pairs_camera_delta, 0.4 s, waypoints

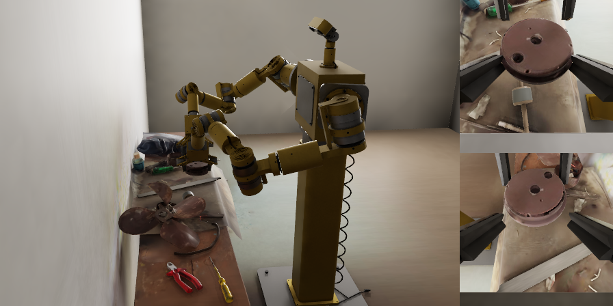R -148 41 2050, 7 91 -42, -100 4 -9, 90. L -139 70 1988, -8 43 90, 99 -3 10, 90. Camera 886, 0 -94 -34

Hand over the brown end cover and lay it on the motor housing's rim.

R: position x=+6 y=+14 z=-20 rotation rx=+0.0 ry=-0.2 rz=+0.0 grip=+1 | L: position x=+0 y=+0 z=+0 grip=-41
